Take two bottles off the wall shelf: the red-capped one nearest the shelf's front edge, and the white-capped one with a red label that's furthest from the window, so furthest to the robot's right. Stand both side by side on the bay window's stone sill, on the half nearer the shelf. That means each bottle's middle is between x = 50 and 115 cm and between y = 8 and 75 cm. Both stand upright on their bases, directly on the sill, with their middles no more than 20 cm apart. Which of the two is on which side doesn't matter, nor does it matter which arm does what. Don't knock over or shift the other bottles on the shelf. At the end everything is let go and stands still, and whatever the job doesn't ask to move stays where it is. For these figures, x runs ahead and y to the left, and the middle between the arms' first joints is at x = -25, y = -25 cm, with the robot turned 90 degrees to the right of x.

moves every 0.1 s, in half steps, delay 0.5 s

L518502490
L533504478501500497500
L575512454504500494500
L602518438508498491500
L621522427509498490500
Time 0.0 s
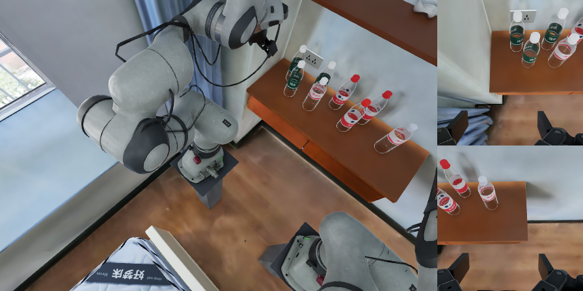C564 R669652301534587536570502429088e552608206 L542656427533589533570500429088e448607310

L620520430508498491500
L625522432508500491494
L626522430508500493494
L627522432508500493494
L626522434506502494500
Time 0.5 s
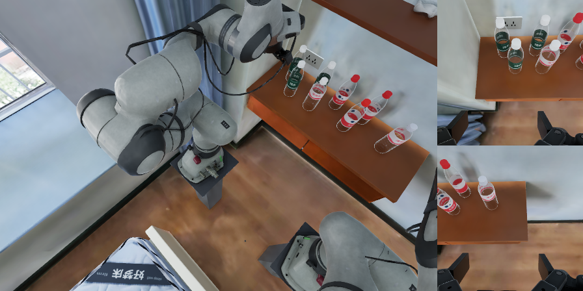C564 R669652301534587536570502429088e552608206 L561659415537585537570500429088e449605312

L627522438506502492500
L628526440506502492500
L628526442508504493500
L629528444507504496500
L629528446506504494494
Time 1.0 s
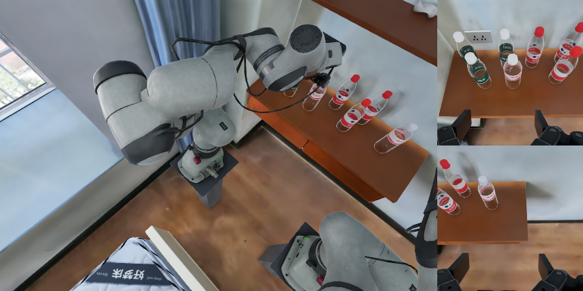C564 R669652301534587536570502429088e552608206 L594664396543580542569500428081e462596317

L634528446506506494494
L634534448504508494493
L636536452503508495500
L637536456503510495500
L635540456503512497500
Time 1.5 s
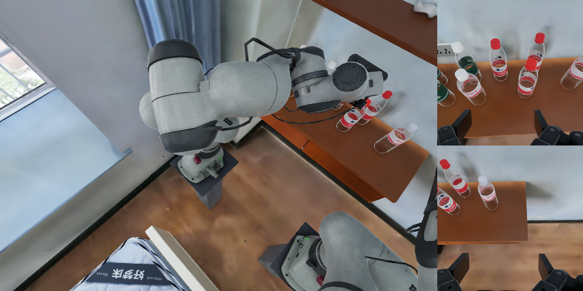C564 R669652301534587536570502429088e552608206 L626671380550575544566500425080e488590319

L635546463503512497500
L637548468501514497500
L621546478500514500495
L605540486498512501495
L568526494498508501494
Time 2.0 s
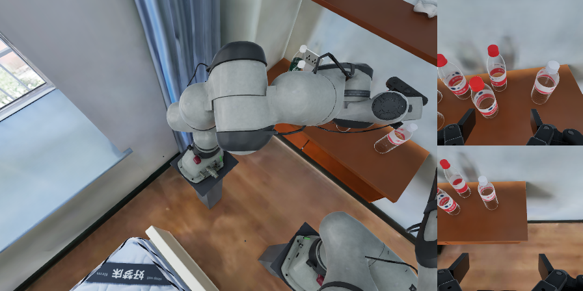C564 R669652301534587536570502429088e552608206 L660680367557571541559500419073e517594321

L543520496
L516508497
L506502498
hold
hold
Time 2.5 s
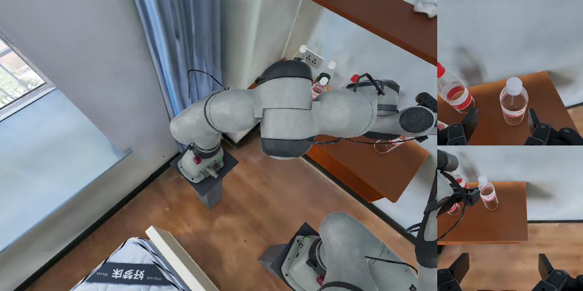C564 R669652301534587536570502429088e552608206 L687691363562570535550500413068e539606324

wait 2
L515508508
L530516515
L549528526
L553534526
L547530520500502500487
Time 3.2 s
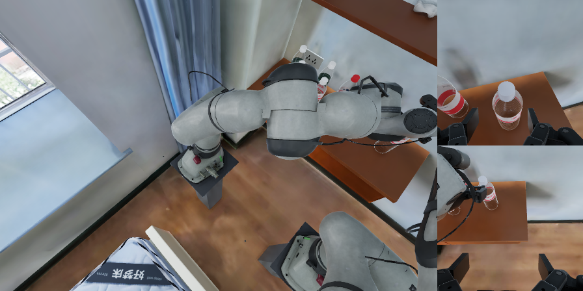C564 R669652301534587536570502429088e552608206 L689692362562570535549500413066e544610325

L537524515500502500487
L522514508500500500460
L515510506501500502460
L508504499500500500460
L504500501498500501460
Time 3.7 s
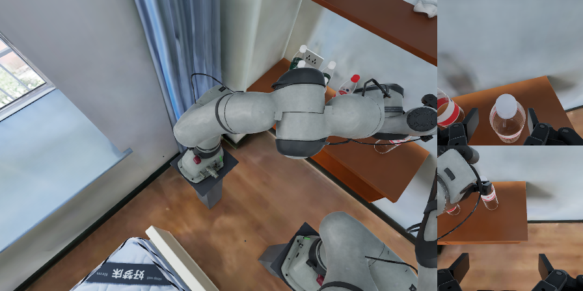C564 R669652301534587536570502429088e552608206 L699699368562570535549500413064e550616328

L500500500500500500467
L500500500500500500469
L500500500500500500469
L500500500500500500469
L494484500500498500490
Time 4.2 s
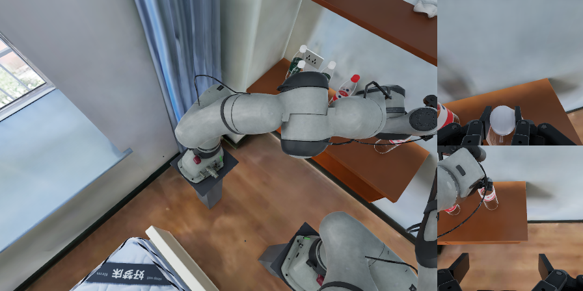C564 R669652301534587536570502429088e552608206 L702701369562571535549500413032e554620330

L486468503500496500490
L445448506500482500490
L411436511500472500490
L378446514502466499490
L373458518502464499490
L374468526504462499490
L375468523502462499490
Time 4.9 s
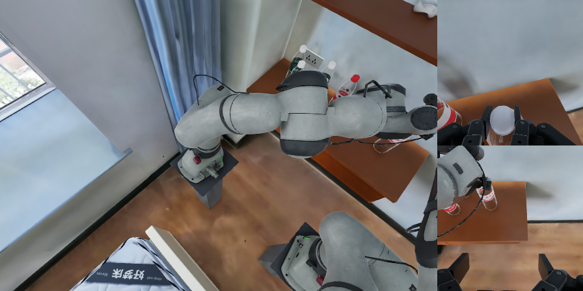C564 R669652301534587536570502429088e552608206 L699697370560571537554499416032e549617327

L377468525501462497490
L375470530502462499490
L376472533504462499490
L377470531504464499490
L378470533502464499490
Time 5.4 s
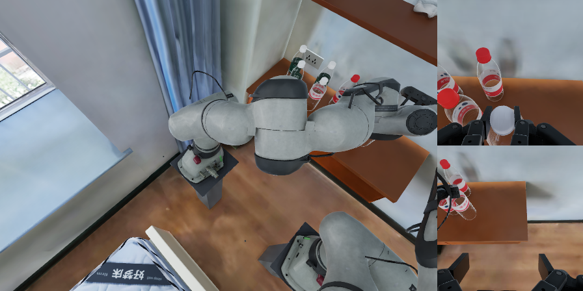C564 R669652301534587536570502429088e552608206 L667688375543572555578500438032e530608312

L379470537501464497490
L381466540502464499490
L381466540502464499490
L381466540500464500490
L383464542502466499490
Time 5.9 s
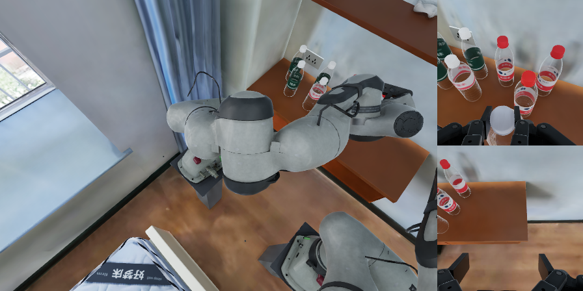C564 R669652301534587536570502429088e552608206 L634683383522571567595500468032e512606301

L381464542502466499490
L381464540502464499490
L383462540502464499490
L383460542502466499490
L383460540502466499490
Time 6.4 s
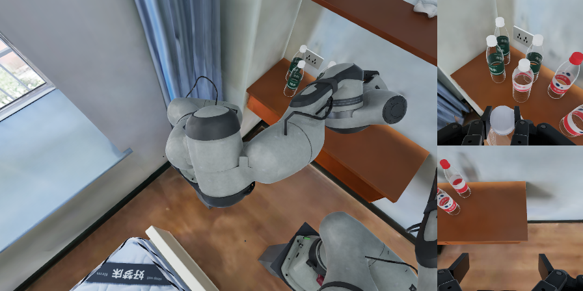C564 R669652301534587536570502429088e552608206 L603676394498571570600500502032e498609295

L379460537503466501490
L384460533503468501490
L389460529503468501490
L420470521502478499490
L450478515503486501490
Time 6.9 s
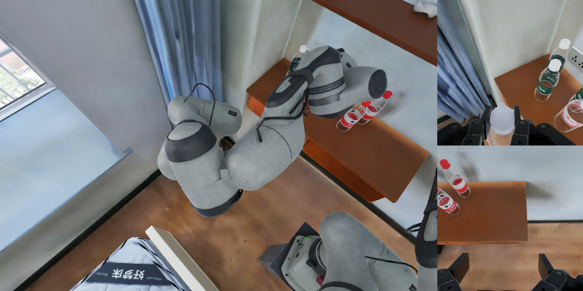C564 R669652301534587536570502429088e552608206 L572668405476571566594500534032e491615290

L483486506
L491488503
L501490502
L501490502
L499492503
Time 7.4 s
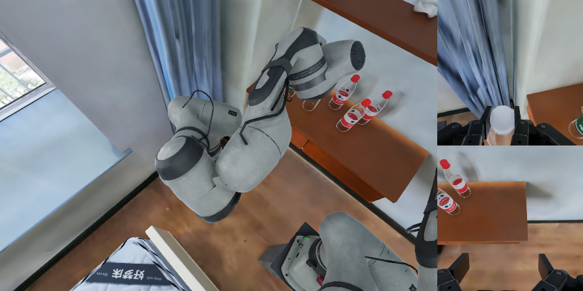C564 R669652301534587536570502429088e552608206 L549662410461571559583500555032e489619287

L499494503
L498496501
hold
hold
hold
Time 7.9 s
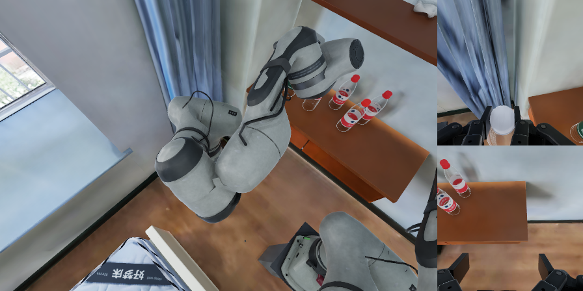C564 R669652301534587536570502429088e552608206 L548661411460571559583500556032e489620287

hold
L482496504500494500490
L465490508500488500490
L422478512500478500490
L394472512500470500490
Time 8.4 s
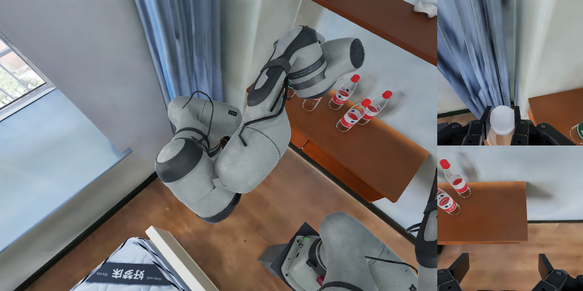C564 R669652301534587536570502429088e552608206 L547661411460570559583500556032e490620286

L372468507500464500490
L375468504500464500490
L374466496500464500490
L372466490498466501490
L372470482498466501490
L372472478500466500490
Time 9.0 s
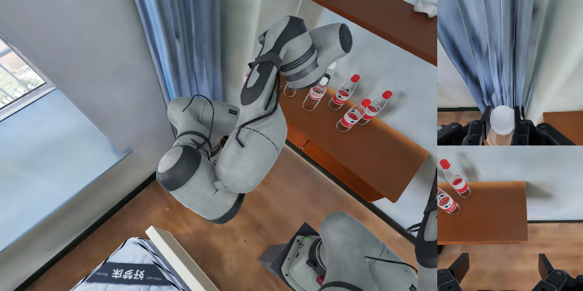C564 R669652301534587536570502429088e552608206 L526655413448570548568500573031e492624284

L372474471501468502490
L373474467501470502490
L373478461500470500490
L373480456500470500490e513506500
L374484452500472500490e506504500
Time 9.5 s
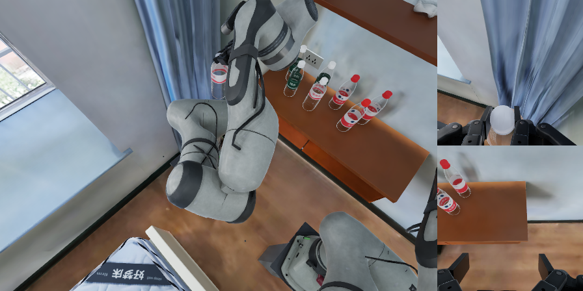C564 R669652301534587536570502429088e552608206 L492647409435571528540500592031e499630282

L375488449500474500490
L376494445500476500490
L375494441499476503490
L375500441500480500490
L375504441500482500490e515496506
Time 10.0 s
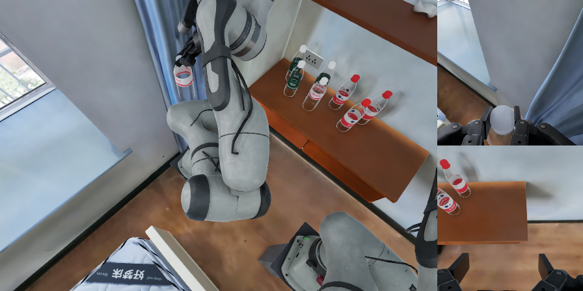C564 R669652301534587536570502429088e552608206 L459641398429570508511500599031e507635282

L376510439500484500490e508494504
L378514438499486503490
L378522438501488502490
L377524436501488502490
L378532440500492500490
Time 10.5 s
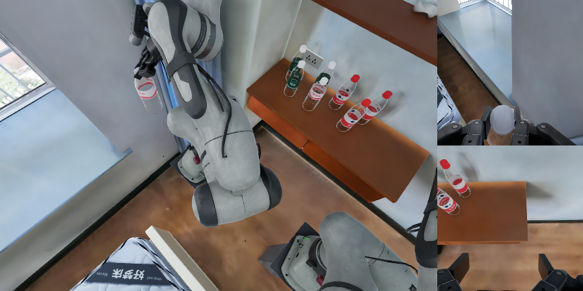C564 R669652301534587536570502429088e552608206 L426641381430571492489500599031e512636283

L377534442498492501490e486450515
L376542447501494502490e473448515
L376546447501494502490
L378554452
L377558459501498502490
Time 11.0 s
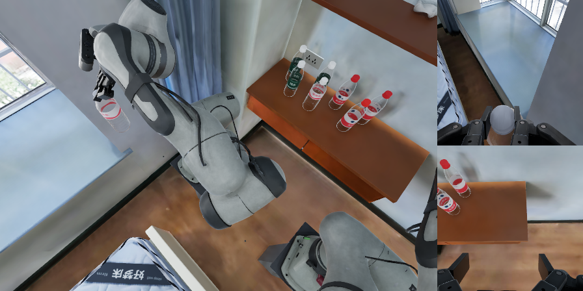C564 R669652301534587536570502429088e552608206 L395647362432571483475500597031e513632285

L377562468501498502490
L377564468499498503490
L378568476501498502490
L378572482
L378576488501500502490
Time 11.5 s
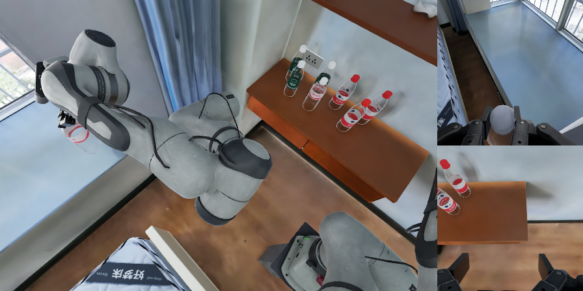C564 R669652301534587536570502429088e552608206 L364662345433571479469500595032e503622287

L378576488
L382582494501500504490
L384584495
L386588500
L389590502503500501490e394564523
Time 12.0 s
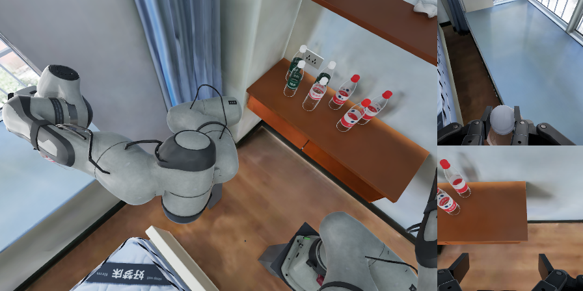C564 R669652301534587536570502429088e552608206 L334682335434571476466501594032e478620288

L392592505e401568531
L397594507
L408600510
L418606509
L440586510
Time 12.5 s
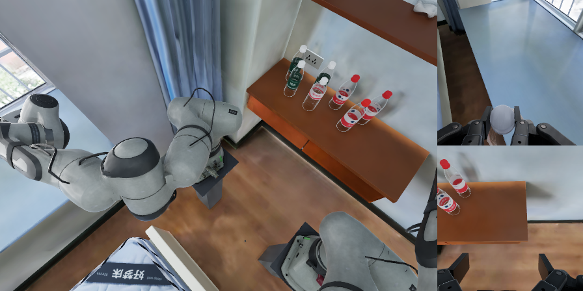C564 R669652301534587536570502429088e552608206 L306707330435571475465501594031e451633291

L456568513
L477538514
L487520513
L492498513
L492486515e494488506
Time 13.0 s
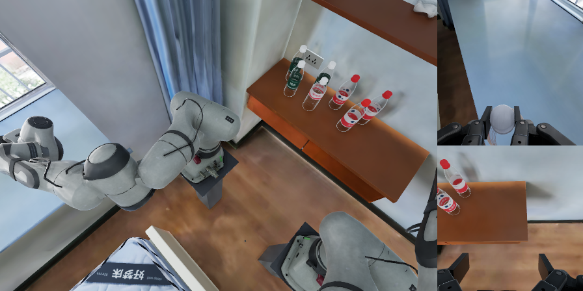C564 R669652301534587536570502429088e552608206 L286737329435572475465501593031e432652298

L492484515e494486506
L494484515
L494486515
L497486516
L498490511
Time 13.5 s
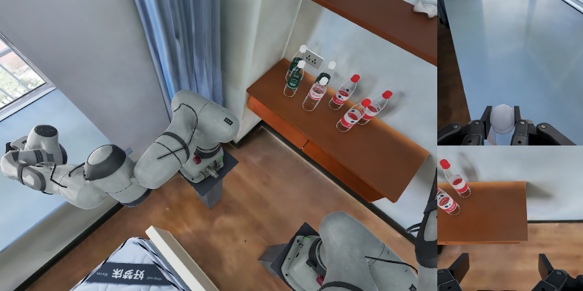C564 R669652301534587536570502429088e552608206 L284745329435571475465501594031e428659302

L499494504
hold
hold
hold
L501504502
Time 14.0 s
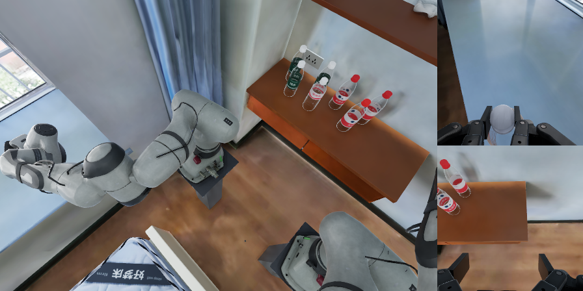C564 R669652301534587536570502429088e552608206 L284743331434571476465500594031e428658302

L501510502
L500510500
L498512501
L496512499e491494511
L496510501e491490511
L496508501
L498506501
L501514497
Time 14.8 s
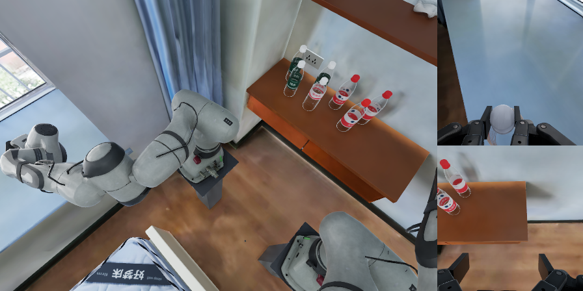C564 R669652301534587536570502429088e552608206 L284745331434571476465500594031e427658303

L500514500
L496510501
L498514501e492498509
L499518498e491498511
L502520499
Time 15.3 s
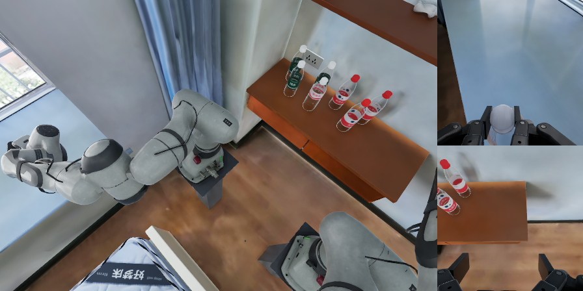C564 R669652301534587536570502429088e552608206 L284747331434571476465500594031e426657304

L504524499
L500500500500500500490
hold
hold
hold
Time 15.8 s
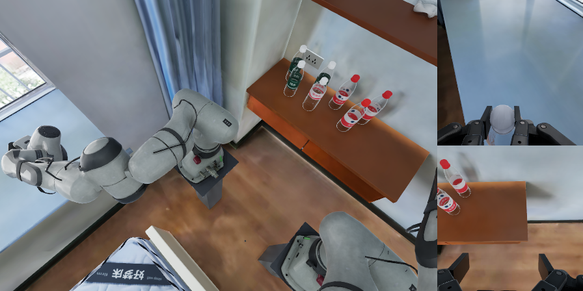C564 R669652301534587536570502429088e552608206 L283747331433570476466500594031e426657305

hold
L500502500500500500534
L500504500500500500534
L507496502500500500534
L516488503500500500526
L536466507499500498517
L551452508499500498507
L573430511501502497500
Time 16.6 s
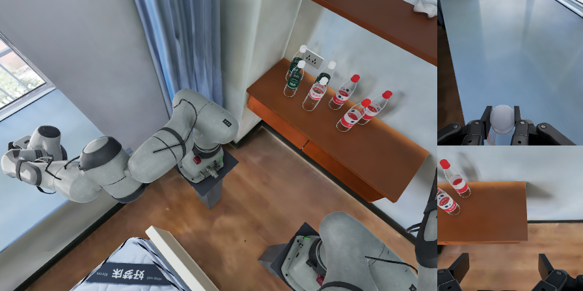C564 R669652301534587536570502429088e552608206 L283747331433570476466500594039e426655305

L586418511501504497500
L597408507501504496500
L599404507501504496500
L598406509501506496500
L598406509501508496500
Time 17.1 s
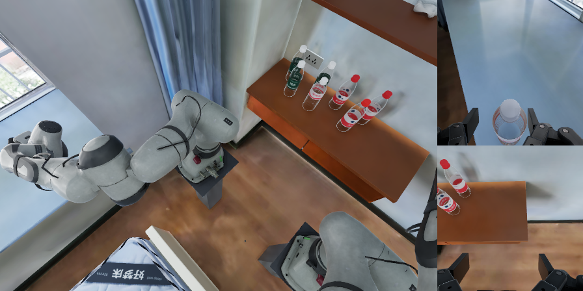C564 R669652301534587536570502429088e552608206 L291737333433570477467500594066e433645301

L600406508503506495500
L601404510503506495500e611430498
L600406515501508496500e615440503
L603408516501508496500
L604410520501506496500
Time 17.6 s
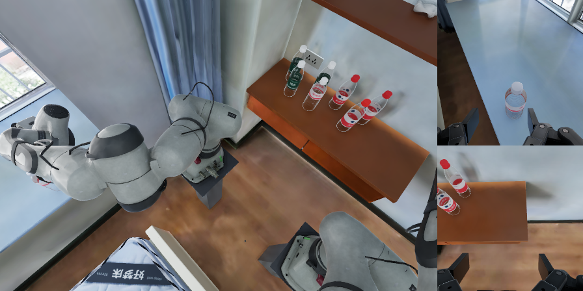C564 R669652301534587536570502429088e552608206 L315712336433572480472500596066e453622296

L604408526501506496500
L601418529501506496500
L596424529501506497500
L570446521
L545464514
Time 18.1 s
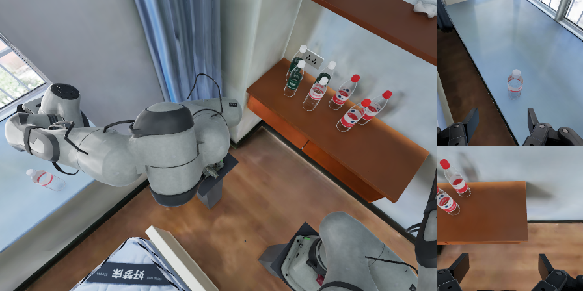C564 R669652301534587536570502429088e552608206 L340688340435574485478500597066e481607297

L516486509
L504492505
L499496498
L499496498
L499496498
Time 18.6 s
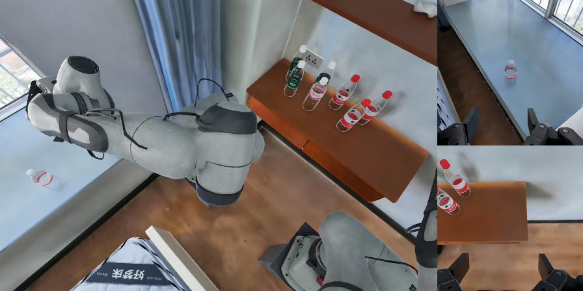C564 R669652301534587536570502429088e552608206 L360672347435575488481500598066e504607297

hold
hold
hold
L515488506499504498500
L530476513
L568452532499504498500
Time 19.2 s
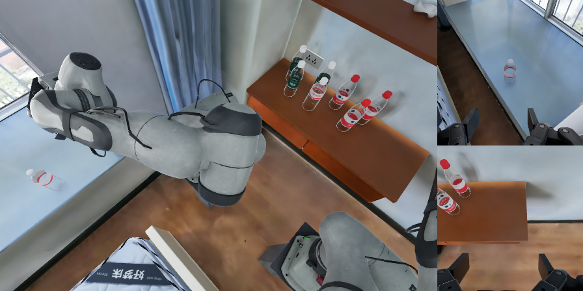C564 R669652301534587536570502429088e552608206 L361671347435575488481500598066e506609297

L596440546499504498500
L617434558499506498500
L617440560499506498500
L620446567499508498500
L618450568497508499500
L620456569500508500500
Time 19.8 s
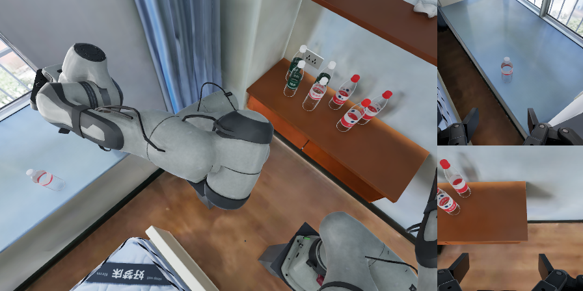C564 R669652301534587536570502429088e552608206 L372663354436576491485500599066e513614295

L622462568500510500500
L626468567499512498500
L625472565499512498500e497530486
L629478562500514500500e491526486
L629482558500514500500
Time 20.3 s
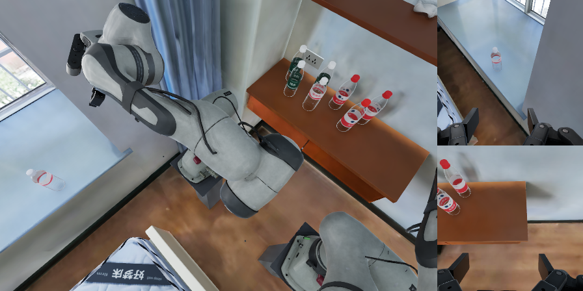C564 R669652301534587536570502429088e552608206 L402648371436576496493500600066e525629291

L635490549500516500500
L634492548500520500500
L636498541500522500500e440512472
L636504534500522500500e435502476
L637508530499524498500
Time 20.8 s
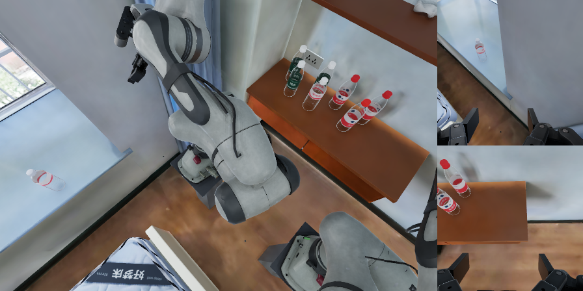C564 R669652301534587536570502429088e552608206 L435642388436577504507500600066e522638286

L637510530500524500500
L635512524500524500500
L636516522500524500500e449468498
L636520515499526498500e437458500
L637522513499530498500
